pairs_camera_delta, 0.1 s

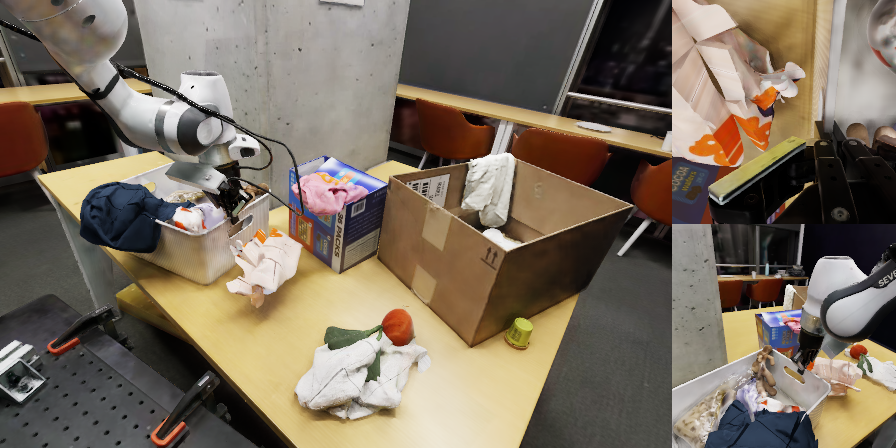R -257 -14 871, -1 79 61, -90 -28 34, 5. Camera 606, 7 -86 -51

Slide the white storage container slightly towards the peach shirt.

position x=-1 y=-1 z=+1 rotation rx=+0.0 ry=+0.1 rz=+0.1 grip=-4
